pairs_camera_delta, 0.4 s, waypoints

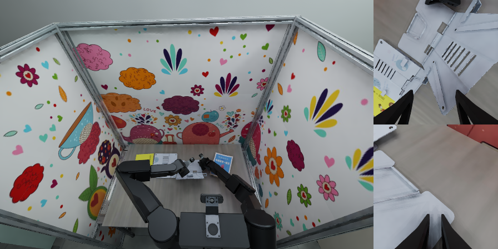R 114 334 1382, -50 2 87, 74 -52 44, 16. L -28 332 1134, 11 43 89, 57 71 -41, 56. Camera 1254, -3 -68 -73

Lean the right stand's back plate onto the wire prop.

R: position x=+3 y=+6 z=+2 rotation rx=-1.2 ry=+0.7 rz=-0.6 grip=+1 | L: position x=-6 y=+50 z=-5 rotation rx=+5.6 ry=+6.0 rz=+8.9 grip=+4
